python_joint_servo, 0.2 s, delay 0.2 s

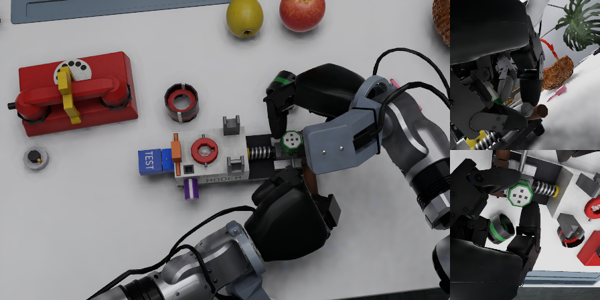R joints -38 -34 35 33 -17 -20 23, 310 -81 80, -32 34 -89, 71 71 2, 27, tips 4 66 128, 3 100 122, -41 42 60. L joints -21 20 -66 4 99 11 19, 231 -82 53, 64 -19 -74, -1 97 -25, 13, tips 7 -73 117, 3 -100 123, -40 -49 61. Camera 54 30 776, 34 -3 -94, -8 -100 0
right.servo_j([-0.668, -0.586, 0.610, 0.577, -0.298, -0.353, 0.405])
right.gripper.move(0.027)
right.move_thumb(0.004, 0.066, 0.128)
right.move_index(0.003, 0.100, 0.122)
right.move_middle(-0.041, 0.042, 0.060)
left.servo_j([-0.369, 0.342, -1.147, 0.075, 1.723, 0.188, 0.323])
left.gripper.move(0.013)
left.move_thumb(0.007, -0.073, 0.117)
left.move_index(0.003, -0.100, 0.123)
left.move_middle(-0.040, -0.049, 0.061)

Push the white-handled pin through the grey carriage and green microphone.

right.servo_j([-0.667, -0.588, 0.607, 0.575, -0.298, -0.353, 0.406])
right.gripper.move(0.012)
left.servo_j([-0.378, 0.333, -1.133, 0.093, 1.715, 0.190, 0.324])
left.gripper.move(0.000)
